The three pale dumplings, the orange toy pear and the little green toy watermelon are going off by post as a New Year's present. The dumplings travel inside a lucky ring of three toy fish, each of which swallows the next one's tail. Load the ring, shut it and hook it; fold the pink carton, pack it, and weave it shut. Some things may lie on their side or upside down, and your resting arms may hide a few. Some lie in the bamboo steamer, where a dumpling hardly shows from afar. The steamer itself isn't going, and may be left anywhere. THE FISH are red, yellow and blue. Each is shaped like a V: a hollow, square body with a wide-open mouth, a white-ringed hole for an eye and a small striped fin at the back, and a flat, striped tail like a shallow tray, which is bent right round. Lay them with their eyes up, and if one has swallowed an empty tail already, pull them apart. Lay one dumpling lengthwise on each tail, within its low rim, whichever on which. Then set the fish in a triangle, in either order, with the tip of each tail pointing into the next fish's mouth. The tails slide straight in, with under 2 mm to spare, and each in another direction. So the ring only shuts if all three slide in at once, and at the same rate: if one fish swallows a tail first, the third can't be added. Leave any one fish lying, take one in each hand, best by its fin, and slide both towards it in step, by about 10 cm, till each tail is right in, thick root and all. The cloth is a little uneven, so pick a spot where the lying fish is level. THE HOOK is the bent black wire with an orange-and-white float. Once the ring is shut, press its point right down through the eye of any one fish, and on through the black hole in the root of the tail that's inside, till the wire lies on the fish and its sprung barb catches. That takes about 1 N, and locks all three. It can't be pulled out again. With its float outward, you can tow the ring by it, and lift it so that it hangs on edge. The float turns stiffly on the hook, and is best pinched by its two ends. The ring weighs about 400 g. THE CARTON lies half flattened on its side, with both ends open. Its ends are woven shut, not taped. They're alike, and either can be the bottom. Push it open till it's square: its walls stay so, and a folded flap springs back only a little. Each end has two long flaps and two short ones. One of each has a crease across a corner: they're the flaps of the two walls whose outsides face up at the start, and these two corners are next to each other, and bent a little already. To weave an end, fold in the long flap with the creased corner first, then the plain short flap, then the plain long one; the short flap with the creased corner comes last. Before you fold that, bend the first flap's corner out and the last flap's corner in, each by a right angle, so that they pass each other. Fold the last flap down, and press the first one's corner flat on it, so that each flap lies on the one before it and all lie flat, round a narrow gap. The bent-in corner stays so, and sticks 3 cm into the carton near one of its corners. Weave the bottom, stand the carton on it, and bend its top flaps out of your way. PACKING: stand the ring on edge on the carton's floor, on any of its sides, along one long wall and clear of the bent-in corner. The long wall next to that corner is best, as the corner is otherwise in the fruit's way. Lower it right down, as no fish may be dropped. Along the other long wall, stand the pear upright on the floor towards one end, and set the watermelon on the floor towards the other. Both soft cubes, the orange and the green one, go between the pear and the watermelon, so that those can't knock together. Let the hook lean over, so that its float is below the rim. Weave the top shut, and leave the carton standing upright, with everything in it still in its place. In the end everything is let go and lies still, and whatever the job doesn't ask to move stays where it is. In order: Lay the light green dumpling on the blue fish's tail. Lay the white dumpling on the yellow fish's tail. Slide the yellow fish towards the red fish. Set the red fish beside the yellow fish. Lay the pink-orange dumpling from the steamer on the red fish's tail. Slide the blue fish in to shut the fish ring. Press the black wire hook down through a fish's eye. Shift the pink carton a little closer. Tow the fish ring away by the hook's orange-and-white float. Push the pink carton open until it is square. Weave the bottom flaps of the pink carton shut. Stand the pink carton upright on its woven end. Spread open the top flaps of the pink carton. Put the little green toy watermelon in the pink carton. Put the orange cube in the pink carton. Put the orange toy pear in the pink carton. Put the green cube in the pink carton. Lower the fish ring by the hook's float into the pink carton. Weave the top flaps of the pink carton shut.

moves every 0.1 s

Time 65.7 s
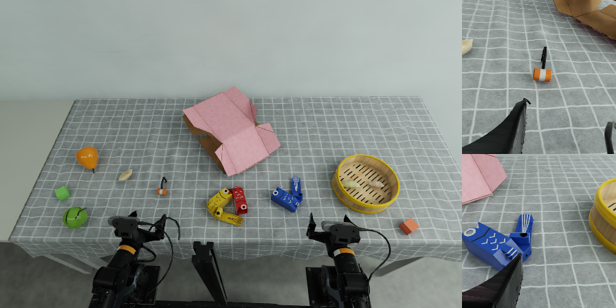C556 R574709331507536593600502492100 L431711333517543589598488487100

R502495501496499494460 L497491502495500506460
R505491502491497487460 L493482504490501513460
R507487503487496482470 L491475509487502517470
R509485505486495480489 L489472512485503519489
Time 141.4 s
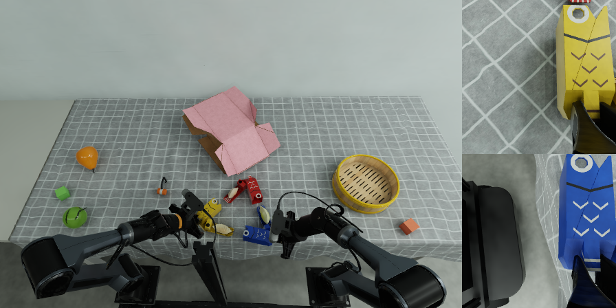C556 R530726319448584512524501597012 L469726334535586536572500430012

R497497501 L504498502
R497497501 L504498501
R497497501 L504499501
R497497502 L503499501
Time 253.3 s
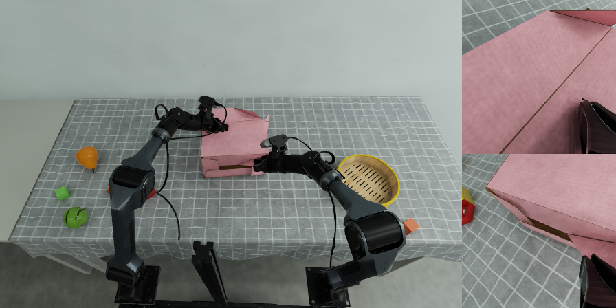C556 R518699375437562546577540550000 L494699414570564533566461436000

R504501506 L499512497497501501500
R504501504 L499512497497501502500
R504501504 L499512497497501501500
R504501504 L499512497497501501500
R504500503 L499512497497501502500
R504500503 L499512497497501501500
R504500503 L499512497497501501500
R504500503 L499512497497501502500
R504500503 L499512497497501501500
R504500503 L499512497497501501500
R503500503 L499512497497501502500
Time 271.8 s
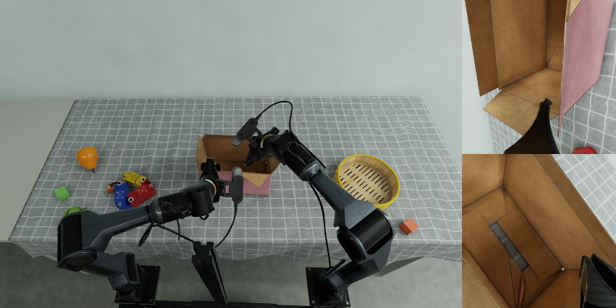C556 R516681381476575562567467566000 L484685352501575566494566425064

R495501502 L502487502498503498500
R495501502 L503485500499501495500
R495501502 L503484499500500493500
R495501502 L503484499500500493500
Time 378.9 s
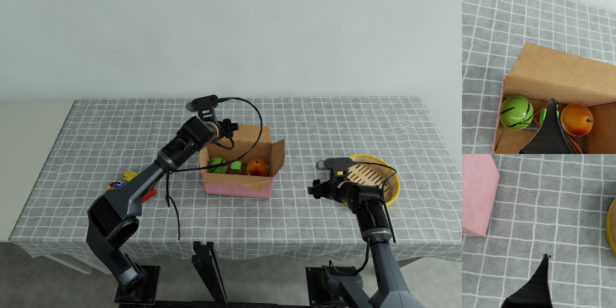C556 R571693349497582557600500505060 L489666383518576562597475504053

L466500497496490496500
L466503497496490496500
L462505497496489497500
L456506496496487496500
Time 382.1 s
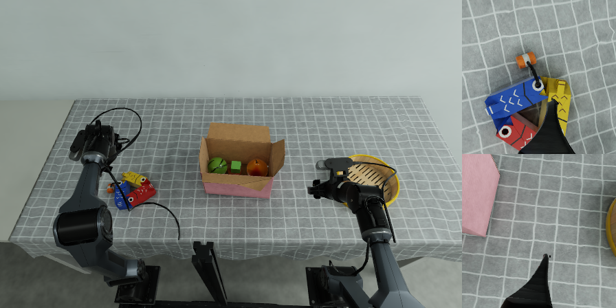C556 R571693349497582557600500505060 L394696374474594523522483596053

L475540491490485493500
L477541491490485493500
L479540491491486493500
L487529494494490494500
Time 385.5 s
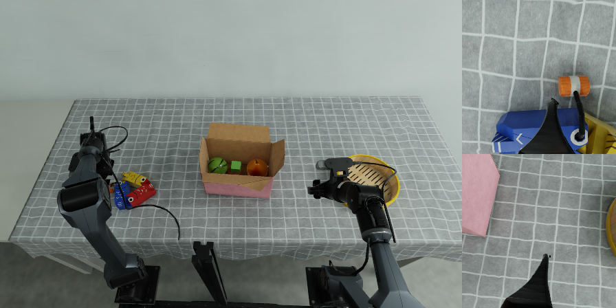C556 R571693349497582557600500505060 L383722370483599496492503600053

L496527501500496499500
L497526500500497500500
L498520499
L498516498
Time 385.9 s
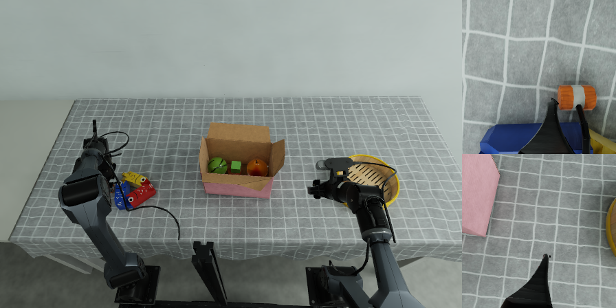C556 R571693349497582557600500505060 L382729371484599496489502599053

L498513497
L498512497
L498512496
L497511496
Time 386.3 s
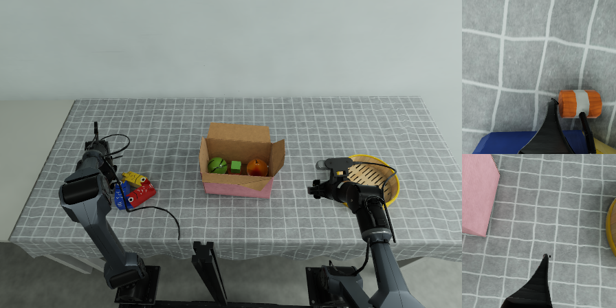C556 R571693349497582557600500505060 L382733371484599497489501599053

L498508496
L498507496
L498508496
L498507496
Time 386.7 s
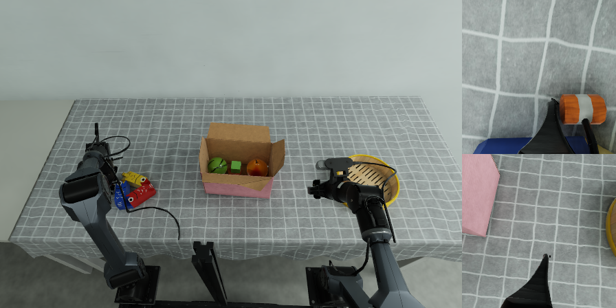C556 R571693349497582557600500505060 L381734371484599497489501599053

L498505496
L499502496
L499502496
L499501496498500500460
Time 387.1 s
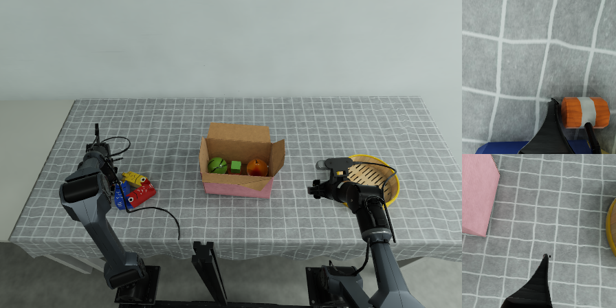C556 R571693349497582557600500505060 L381735371484599496489502599046

L499501497499500500460
L500501497499500500461
L500501498499500500468
L500501497499500500468
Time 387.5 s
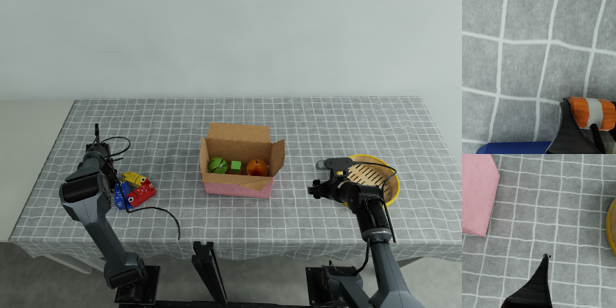C556 R571693349497582557600500505060 L381735371484599496489502599033

L500501497499500500468
L500501497
L500501497
L500501497
L500501497
L500501497
L500501497
L500501497
L500501497
L500501498
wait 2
L500489499502500503490
L501478499504500506490
L502469500507500509490
L502463503509500510490
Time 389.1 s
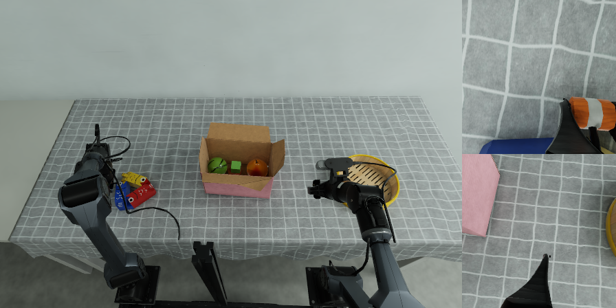C556 R571693349497582557600500505060 L380730370479598499487498599033

L505462508509504509490
L506462512509507509490
L506460515509509509490
L506459517509509509490
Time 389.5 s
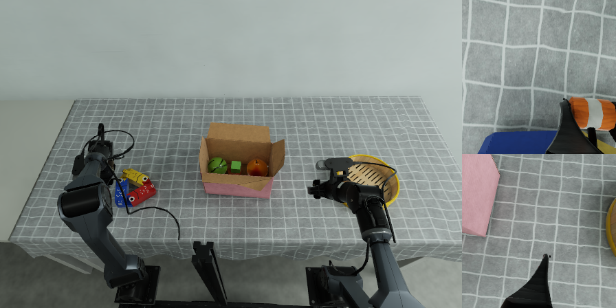C556 R571693349497582557600500505060 L382722372471596507494490599033

L509456521508514509490
L513453526508519509490
L515449531507524509490
L517448532507526509490
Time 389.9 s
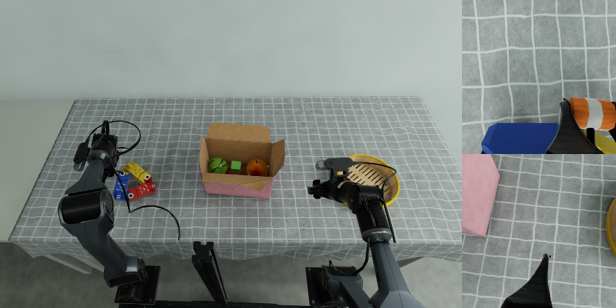C556 R571693349497582557600500505060 L387712378468593517513486598033

L519451528506527509490
L521454525507527508490
L523457522507527507490
L524459521507527506490
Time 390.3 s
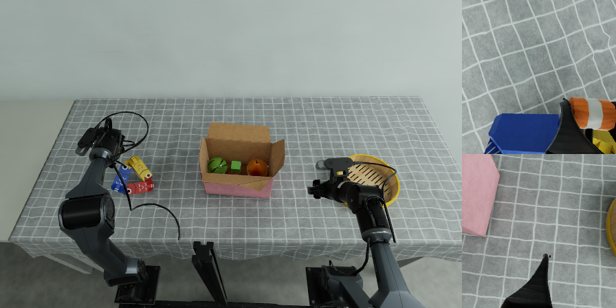C556 R571693349497582557600500505060 L393703383469591528540486591033

L526459521508527506490
L527458522509528505490
L528458517511528505490
L528458513512528505490
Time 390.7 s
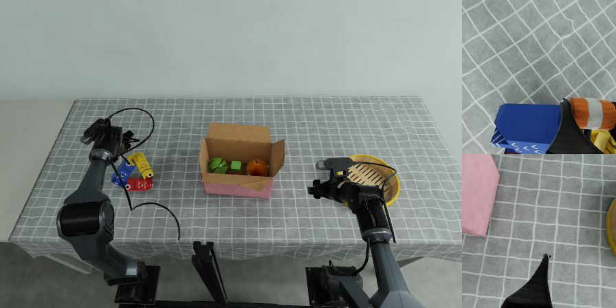C556 R571693349497582557600500505060 L400697386475589537564486576033

L529459508513528504490
L530461505512528504490
L527456501513526504490
L523449498514523505490
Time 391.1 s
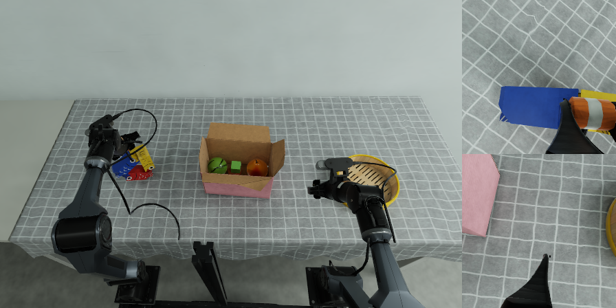C556 R571693349497582557600500505060 L408690384486587547582484554032

L516437494515518505490
L511428491516514505490
L510421491518511505490
L512416493521510506490
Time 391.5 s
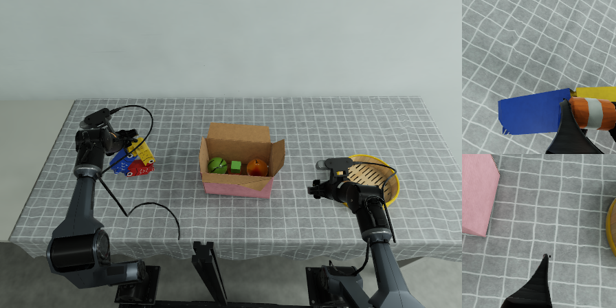C556 R571693349497582557600500505060 L410676381490582556590483540032

L516413498523509506490
L520411502525509507490
L517430503521507505490
L526433502522507504490
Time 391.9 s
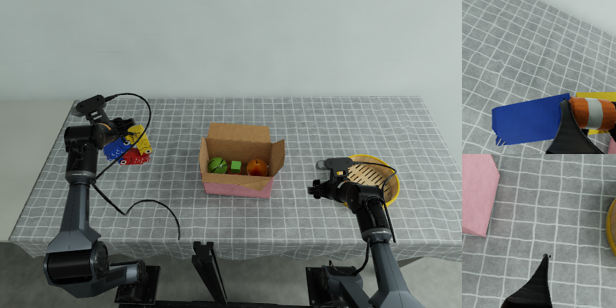C556 R571693349497582557600500505060 L415659381492573568593481531032

L534432501523506504490
L545426502526507502490
L533435501523505500490
L534434500524505498490
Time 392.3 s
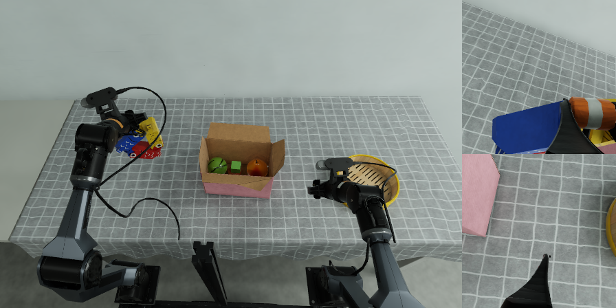C556 R571693349497582557600500505060 L426649381494564577595481523032

L541434499523506496490
L551429498524508493490
L551433497523508492490
L547441497520507491490
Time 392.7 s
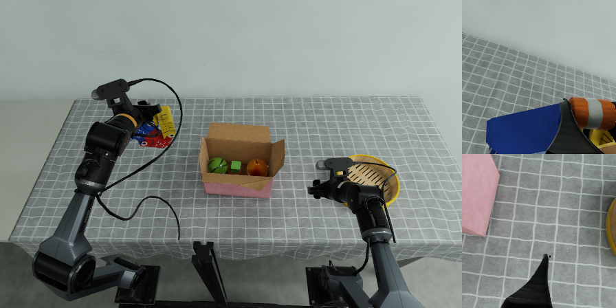C556 R571693349497582557600500505060 L441636381502552585596474513032

L542451499517506492490
L542455499516506492490
L542456498515506492490
L540457497515506492490
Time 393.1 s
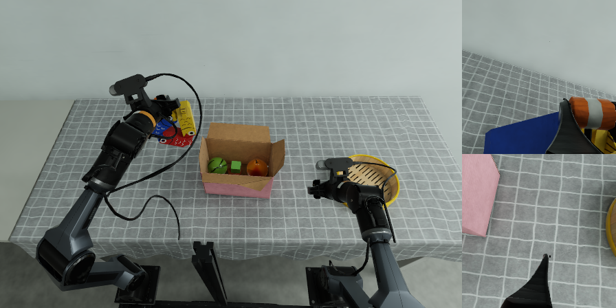C556 R571693349497582557600500505060 L455630381509545589595468506032

L541459497514506492490
L542461496514506493490
L541463496513505494490
L541465495512506495490
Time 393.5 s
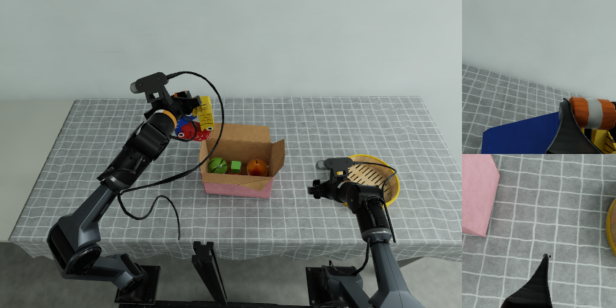C556 R571693349497582557600500505060 L470627381515538591594466499032

L542467494511506495490
L540468494511506495490
L540471493509507496490
L541474492508508496490
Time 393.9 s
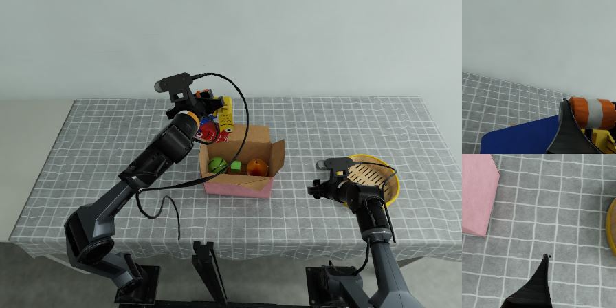C556 R571693349497582557600500505060 L484626380520535591594466492032

L537476491507508497490
L535483492505508499490
L534489493504509501490
L531494494503509503490
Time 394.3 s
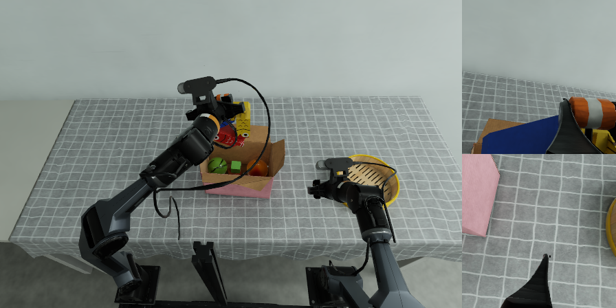C556 R571693349497582557600500505060 L497629379525538589594470486032

L529498494502509504490
L520500494502507503490
L511501495502505502490
L504492495503504500490
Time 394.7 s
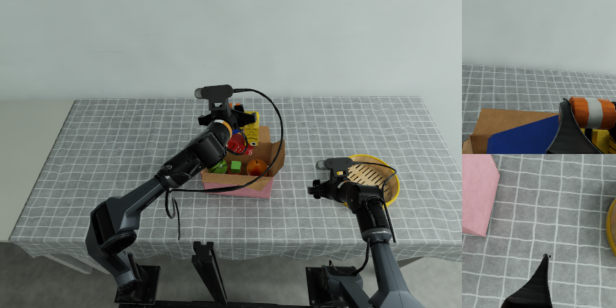C556 R571693349497582557600500505060 L503637379526543586596477483032

L502492496503504499490
L502491495504504499490
L501492496504503499490
L500485496505503497490
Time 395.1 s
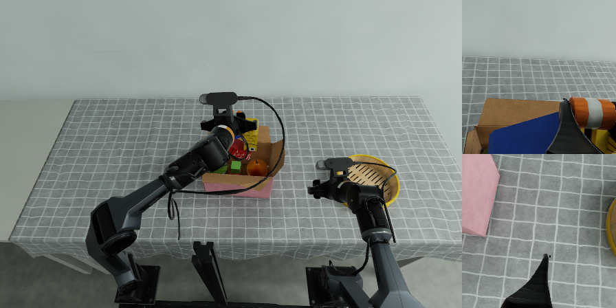C556 R571693349497582557600500505060 L503644378523548585597482483032

L500479496506503496490
L500477496506503496490
L500478496506503496490
L500479496506503496490
